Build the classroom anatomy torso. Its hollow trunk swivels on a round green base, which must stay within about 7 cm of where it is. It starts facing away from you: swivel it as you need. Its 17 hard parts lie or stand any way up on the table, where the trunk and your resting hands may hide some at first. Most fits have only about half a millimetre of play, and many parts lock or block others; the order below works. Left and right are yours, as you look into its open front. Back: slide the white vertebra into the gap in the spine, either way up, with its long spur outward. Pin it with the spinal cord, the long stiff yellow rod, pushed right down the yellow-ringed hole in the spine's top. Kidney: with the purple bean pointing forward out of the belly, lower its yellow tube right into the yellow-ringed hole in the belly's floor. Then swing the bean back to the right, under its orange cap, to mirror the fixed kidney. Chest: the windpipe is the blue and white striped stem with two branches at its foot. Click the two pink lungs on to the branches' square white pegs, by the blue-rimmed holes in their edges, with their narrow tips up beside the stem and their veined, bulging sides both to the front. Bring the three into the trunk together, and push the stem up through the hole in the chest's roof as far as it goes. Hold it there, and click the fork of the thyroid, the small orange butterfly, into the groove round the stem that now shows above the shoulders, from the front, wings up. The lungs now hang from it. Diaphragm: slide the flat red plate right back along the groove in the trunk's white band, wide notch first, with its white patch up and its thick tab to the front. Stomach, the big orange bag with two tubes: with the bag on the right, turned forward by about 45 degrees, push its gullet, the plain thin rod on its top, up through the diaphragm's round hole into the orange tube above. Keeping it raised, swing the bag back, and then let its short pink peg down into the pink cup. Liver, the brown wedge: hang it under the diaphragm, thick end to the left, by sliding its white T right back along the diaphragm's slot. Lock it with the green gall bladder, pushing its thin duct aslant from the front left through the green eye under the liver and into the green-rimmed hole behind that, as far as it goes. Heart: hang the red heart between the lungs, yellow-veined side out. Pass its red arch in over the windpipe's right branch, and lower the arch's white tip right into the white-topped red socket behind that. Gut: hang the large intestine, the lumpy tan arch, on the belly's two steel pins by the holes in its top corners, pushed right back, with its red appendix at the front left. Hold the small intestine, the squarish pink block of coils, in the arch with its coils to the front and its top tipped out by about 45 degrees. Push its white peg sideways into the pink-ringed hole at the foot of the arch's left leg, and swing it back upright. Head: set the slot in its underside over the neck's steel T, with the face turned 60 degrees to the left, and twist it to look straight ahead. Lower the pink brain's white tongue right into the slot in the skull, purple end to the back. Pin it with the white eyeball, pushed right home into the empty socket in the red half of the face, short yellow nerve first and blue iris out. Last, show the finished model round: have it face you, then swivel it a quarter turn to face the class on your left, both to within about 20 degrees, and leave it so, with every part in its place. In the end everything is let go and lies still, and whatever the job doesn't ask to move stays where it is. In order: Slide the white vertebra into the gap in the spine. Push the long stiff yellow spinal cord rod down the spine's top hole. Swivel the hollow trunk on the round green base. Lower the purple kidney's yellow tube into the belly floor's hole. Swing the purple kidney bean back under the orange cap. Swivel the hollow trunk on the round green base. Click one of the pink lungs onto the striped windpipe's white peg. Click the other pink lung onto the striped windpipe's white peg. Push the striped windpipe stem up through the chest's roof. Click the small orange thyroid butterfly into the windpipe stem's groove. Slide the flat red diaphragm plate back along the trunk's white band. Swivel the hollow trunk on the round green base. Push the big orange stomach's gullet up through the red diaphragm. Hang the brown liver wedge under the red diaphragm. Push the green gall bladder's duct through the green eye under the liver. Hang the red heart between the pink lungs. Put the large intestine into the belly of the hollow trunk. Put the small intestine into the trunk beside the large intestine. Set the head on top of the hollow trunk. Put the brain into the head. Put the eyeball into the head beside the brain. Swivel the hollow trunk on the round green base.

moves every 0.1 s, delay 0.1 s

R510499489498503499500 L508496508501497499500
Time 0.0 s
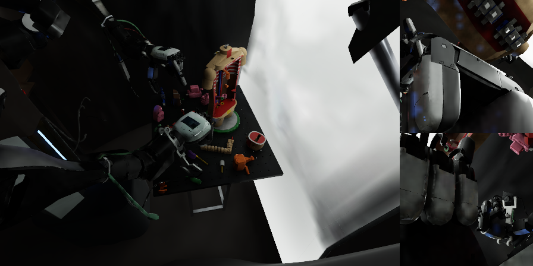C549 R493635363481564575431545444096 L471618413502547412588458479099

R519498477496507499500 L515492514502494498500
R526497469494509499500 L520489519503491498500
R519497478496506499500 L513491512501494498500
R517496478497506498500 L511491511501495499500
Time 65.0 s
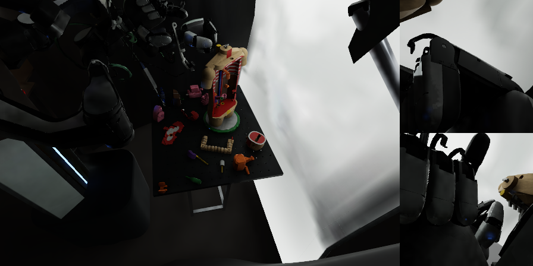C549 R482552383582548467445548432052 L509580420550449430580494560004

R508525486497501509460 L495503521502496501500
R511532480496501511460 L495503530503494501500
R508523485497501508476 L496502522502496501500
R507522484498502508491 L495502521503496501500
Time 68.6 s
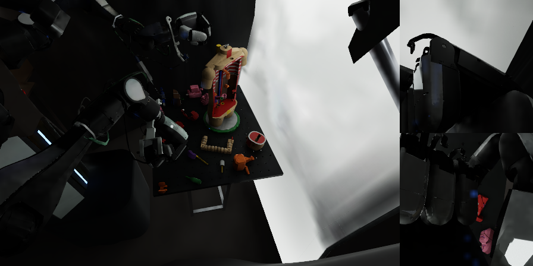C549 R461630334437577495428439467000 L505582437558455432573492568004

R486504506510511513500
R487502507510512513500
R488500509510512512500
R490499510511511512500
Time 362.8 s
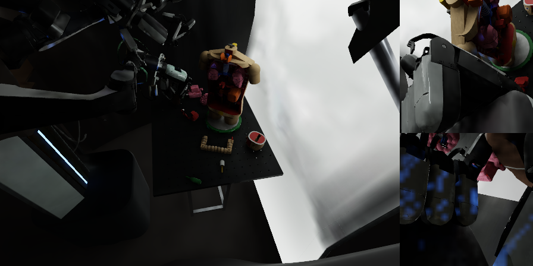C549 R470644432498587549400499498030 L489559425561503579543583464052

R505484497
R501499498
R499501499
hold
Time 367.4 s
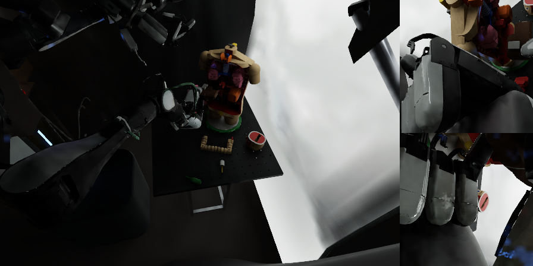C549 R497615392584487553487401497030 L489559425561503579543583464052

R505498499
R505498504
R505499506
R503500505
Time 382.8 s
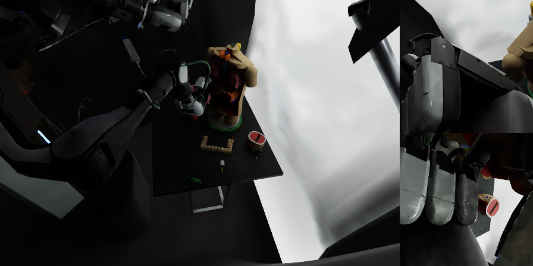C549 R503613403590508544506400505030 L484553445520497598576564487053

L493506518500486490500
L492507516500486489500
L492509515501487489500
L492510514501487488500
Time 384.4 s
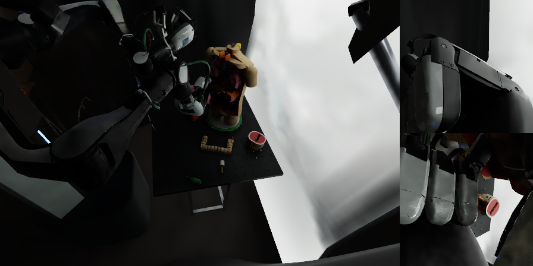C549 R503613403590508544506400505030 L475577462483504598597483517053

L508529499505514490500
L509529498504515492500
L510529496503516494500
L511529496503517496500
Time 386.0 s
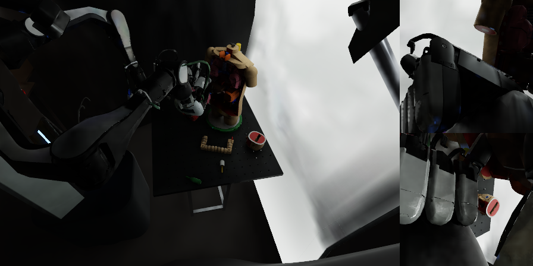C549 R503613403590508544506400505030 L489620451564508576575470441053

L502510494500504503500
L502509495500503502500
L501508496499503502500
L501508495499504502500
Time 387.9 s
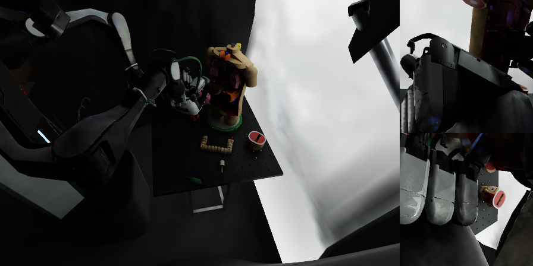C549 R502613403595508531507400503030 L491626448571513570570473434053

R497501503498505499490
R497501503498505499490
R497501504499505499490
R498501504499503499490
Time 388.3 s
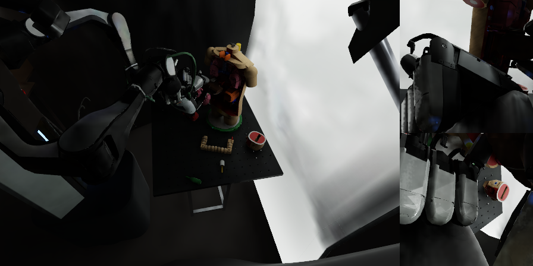C549 R502613404597508522507400502030 L491626448571513570570473434053

R500501503
R501501503
R501501503
R501501502
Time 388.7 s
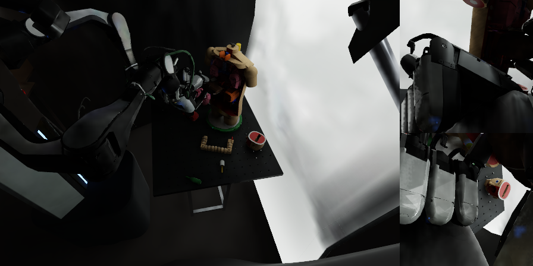C549 R502613404598508519507400502030 L491626448571513570570473434053

hold
R501502500
R501502500
R501502500
R501502499
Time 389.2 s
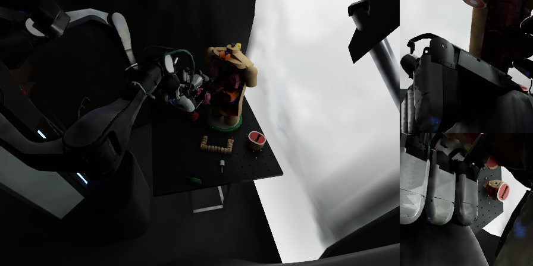C549 R502613405598507520507400502030 L491626448571513570570473434053

hold
hold
hold
hold
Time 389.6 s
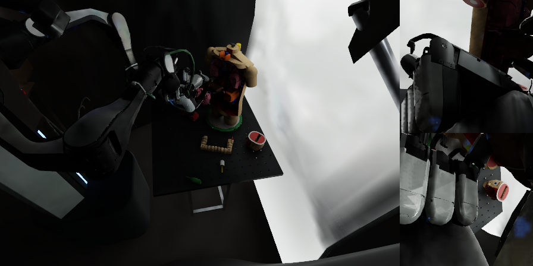C549 R502613405598507521506400503030 L491626448571513570570473434053

R501501500
hold
R501500501
R502500501
R502500501
R502499500
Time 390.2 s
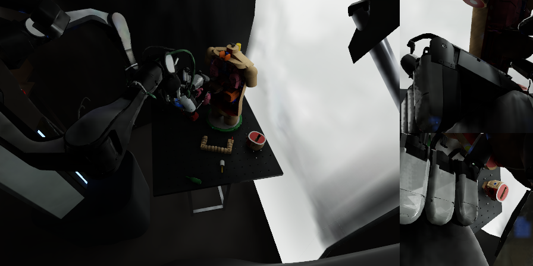C549 R502613405598507521506400503030 L491626448571513570570473434053

R502499499
R501499499
R502499498
R502499498
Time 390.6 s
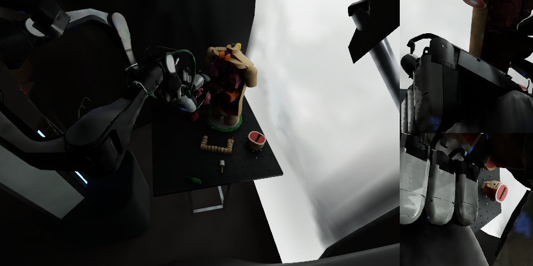C549 R503613406598507521506400504030 L491626448571513570570473434053

R502499498
R502499498
R502499500
R501499502
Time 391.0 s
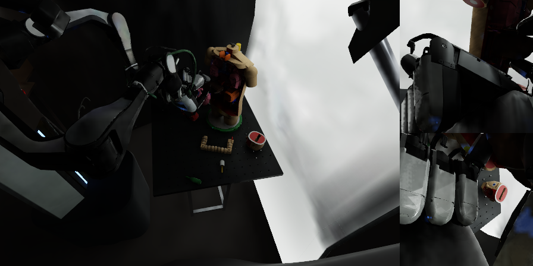C549 R503613406597507521506400504030 L491626448571513570570473434053

hold
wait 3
R501499500
R502500501
R503500502
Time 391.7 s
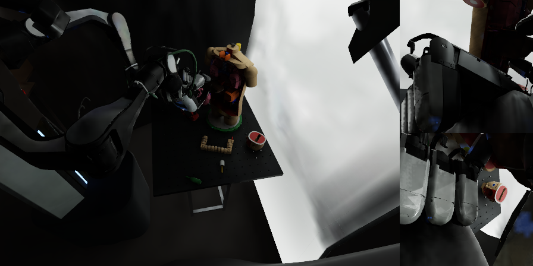C549 R503613406598507521506400504030 L491626448571513570570473434053

R504499502
R503499502
R503499502
R504499503
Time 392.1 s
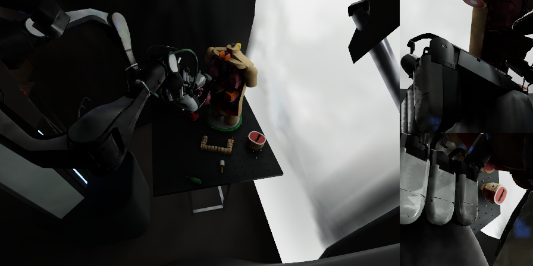C549 R504613407598507521506400504030 L491626448571513570570473434053

R504499503
R504499503
R504499503500501500490
R504499503
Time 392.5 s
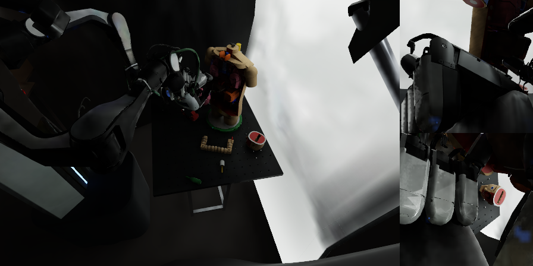C549 R505613408598507521506400504030 L491626448571513570570473434053

R504499503
R503499501
R502499500
hold
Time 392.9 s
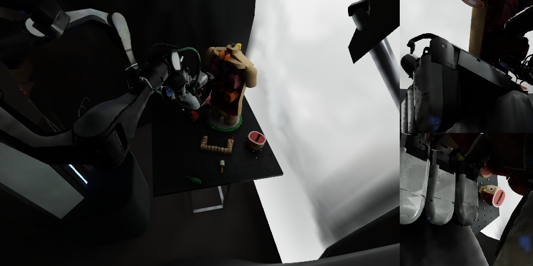C549 R506613409598507520506400504030 L491626448571513570570473434053

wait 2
R501499500500501500490
R500499499
R500499499500501500514
R500499500500501500513
R499499500500500500508
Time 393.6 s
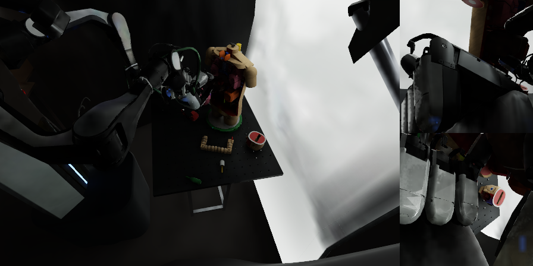C549 R506613409598507520507400504031 L491626448571513570570473434053

R499499500500500499506
R499499501500500499505
R500500501
hold
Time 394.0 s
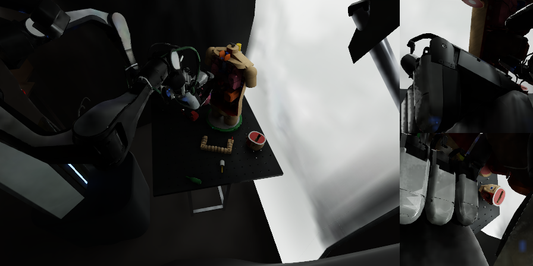C549 R506613409598507519506400504034 L491626448571513570570473434053

R495499496
R490499492
R491500494
R492501493
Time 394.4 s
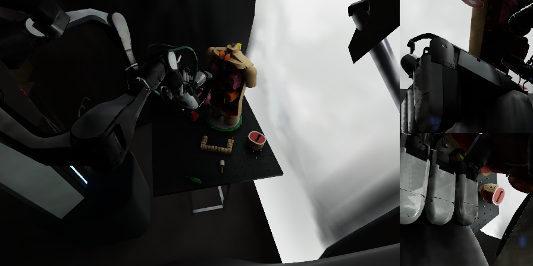C549 R504612408598506520505400503035 L491626448571513570570473434053

R492502492
R492503491
R491504492
R491506491
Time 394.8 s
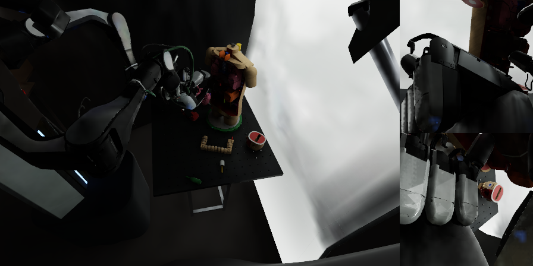C549 R502610406598504520503400502035 L491626448571513570570473434053

R491508490498500503500
R491509490498501503500
R493509492498501503500
R495510494497500503500
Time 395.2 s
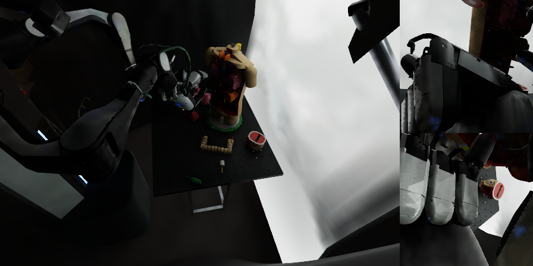C549 R500610405598503520503400501035 L491626448571513570570473434053

R497510495497500503500
R497510495498501503500
R496509495498501503500
R497510495497501503500
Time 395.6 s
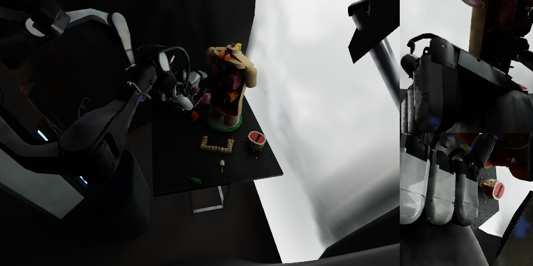C549 R500610405598503520503400501035 L491626448571513570570473434053

R497507497
R498505498
R499502499
hold
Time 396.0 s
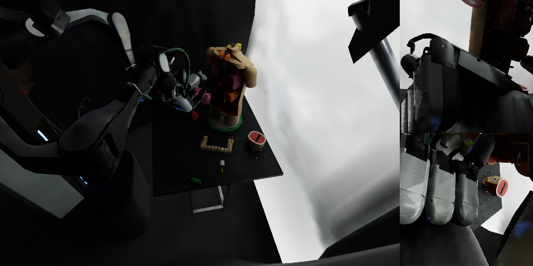C549 R499611404598506519505400503035 L491626448571513570570473434053

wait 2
R501507493497496495500
R502514486494492489500
R507520488493491488500
R510519494494493491500
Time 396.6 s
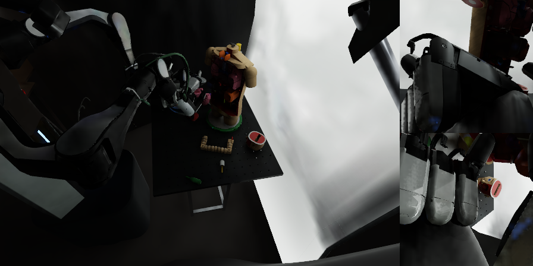C549 R500615401596498527496400508035 L491626448571513570570473434053

R509514500495494493500
R509506503498497496500
R508501506
R506499505
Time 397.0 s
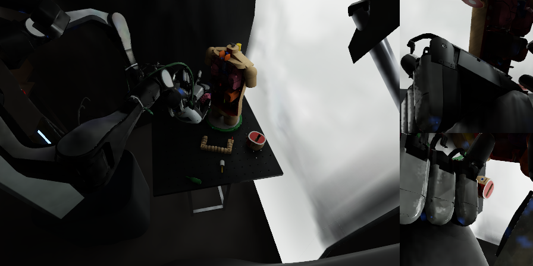C549 R503620400594493532488402513035 L491626448571513570570473434053

R504499504
R503499504
R503499504
R502499504
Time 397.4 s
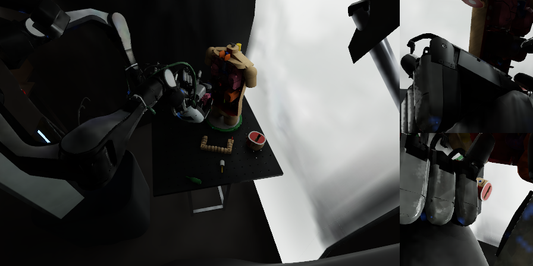C549 R505620401594492532488402513035 L491626448571513570570473434053

R502499504
R502499504
R503498505
R503498504
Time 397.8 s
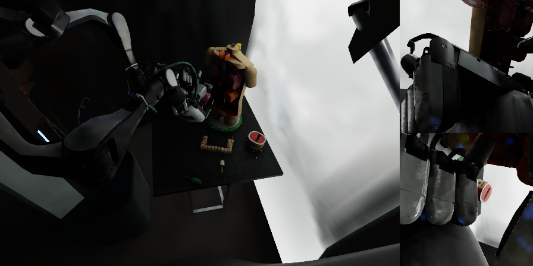C549 R506620402594493532488402513035 L491626448571513570570473434053

R503498504
R502498504
R502498504
R502498503
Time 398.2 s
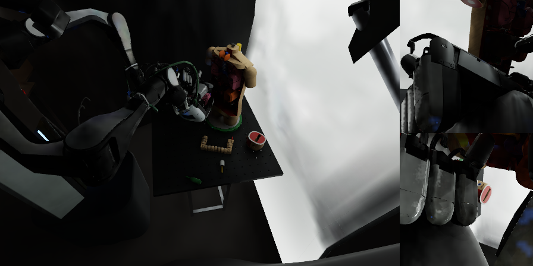C549 R506620402594493532488402513035 L491626448571513570570473434053

R502498502
R501498502
R501498502
R501498502
R501498502
R501498501
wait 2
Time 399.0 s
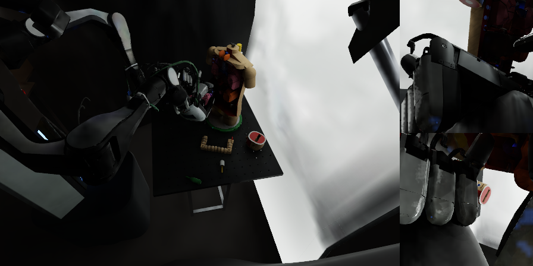C549 R507620403594493532488402513035 L491626448571513570570473434053

hold
hold
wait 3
R495502495
R490502490
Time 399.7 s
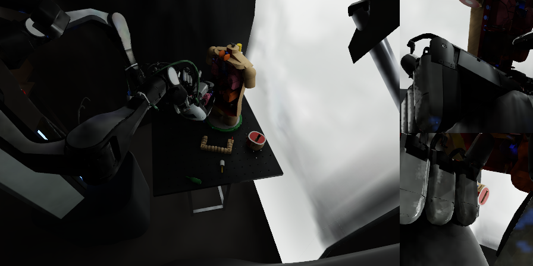C549 R507619403594492533487402513035 L491626448571513570570473434053

R486502489
R488503486
R487504480497493499495
R486505474496485499495
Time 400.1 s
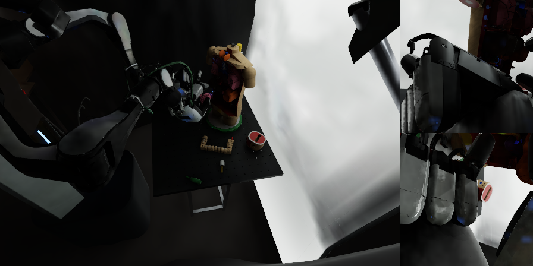C549 R501619401593491536486402512035 L491626448571513570570473434053

R488505467497484498500
R489503464497485498500
R486502466497485497500
R484500469498485496500
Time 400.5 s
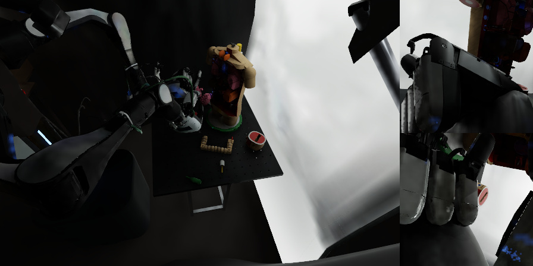C549 R495621392580491560479403513035 L491626448571513570570473434053

R482500472498485495500
R482500473497485495500
R481500474497485494500
R482500475497486493500
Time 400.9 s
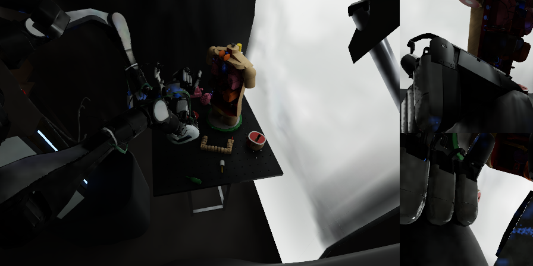C549 R486621383561489578468406511035 L491626448571513570570473434053

R481500476497486493500
R481500478497486492500
R482501479497486492500
R482502479496486492500
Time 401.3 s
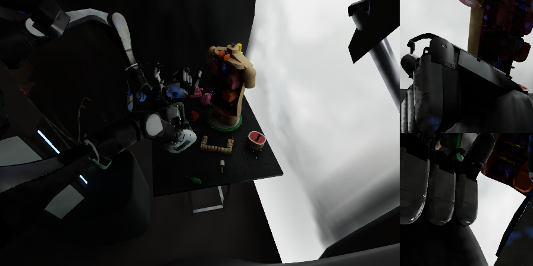C549 R478621375539487591456411506035 L491626448571513570570473434053

R483502480496486491500
R483502481496486490500
R485503481496487491500
R485504481496487491500
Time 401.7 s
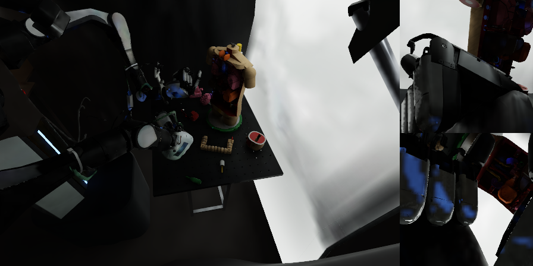C549 R470622369516489598443418500035 L491626448571513570570473434053

R487505482495487490500
R488505483495487489500
R489505484495487489500
R490506483495487490500
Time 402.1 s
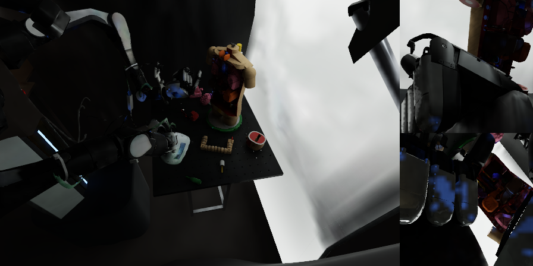C549 R465624362494496600432428493035 L491626448571513570570473434053

R491507483495488490500
R493507484495489489500
R494508484494488489500
R495508484493487489500
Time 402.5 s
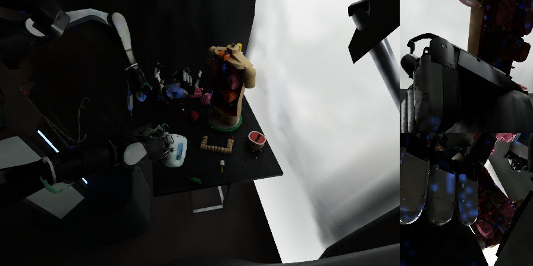C549 R461627356475507597423438484035 L491626448571513570570473434053

R497507485494488489500
R498507486494488488500
R499508486494488488500
R501509486493488488500
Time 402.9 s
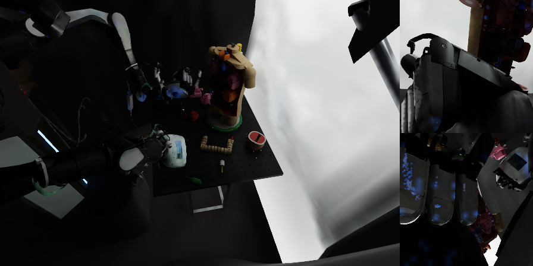C549 R460631350459522589417450474035 L491626448571513570570473434053

R502509487493489489500
R503509487493489488500
R505508487493488488500
R506509486492488487500
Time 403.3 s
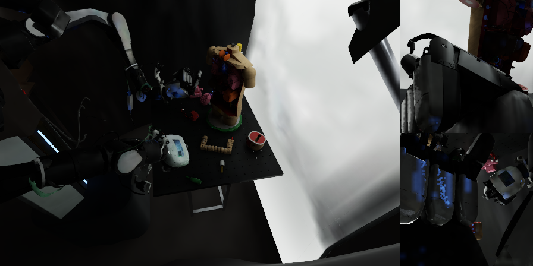C549 R461634345450538578415462464035 L491626448571513570570473434053

R507508488493489488500
R508509488493488488500
R510509489493488487500
R511508489492489487500
